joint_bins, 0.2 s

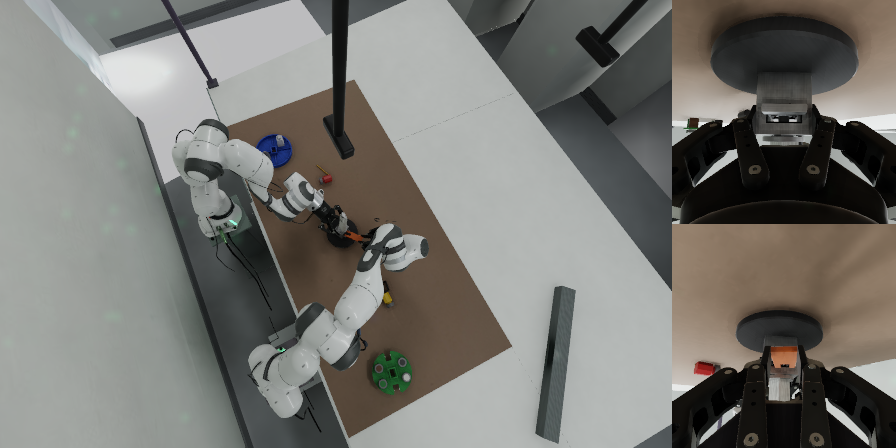R joints 9 33 12 -91 34 105 58, 539 -50 85, -42 52 -74, -78 -62 0, 29. L joints -16 8 -22 -136 -123 154 -35, 477 42 61, 38 -73 -56, 88 47 -1, 55. Camera 273 -331 1453, 13 28 -95, 91 -42 0

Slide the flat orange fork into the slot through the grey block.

127 122 129 116 134 137 131 0 128 128 128 128 128 128 128 44
